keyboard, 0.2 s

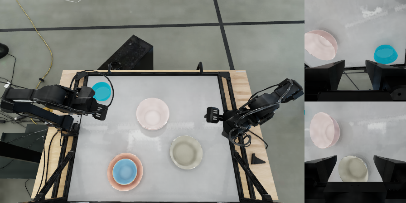R 268 763 271, -42 86 28, 90 43 2, 78. L -258 758 309, 29 91 29, -92 18 35, 42. Camera 1008, -1 91 42, 100 1 0

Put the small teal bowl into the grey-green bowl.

L> d2 f5 w6 i1 q2
